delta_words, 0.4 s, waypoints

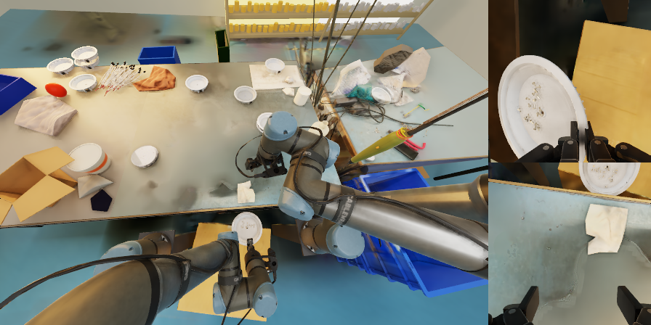R 108 575 228, 0 100 0, -98 0 -22, 87. L 70 821 -99, -6 93 37, 13 37 -92, 9. Camera 757, 5 91 40, 100 -5 0

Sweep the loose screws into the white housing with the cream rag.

R right 0 tipaway 0 open 1 L left 8 up 34 near 19 tipaway 0 close 9
